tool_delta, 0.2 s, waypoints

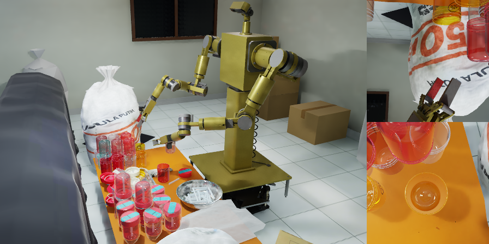R -299 743 1989, -53 84 -7, -18 -3 98, 83. L -130 776 1772, -39 49 78, -89 0 -45, 83. Camera 997, 0 34 94, 100 0 0

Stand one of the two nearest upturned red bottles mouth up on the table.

R500442510506514493500 L500500500
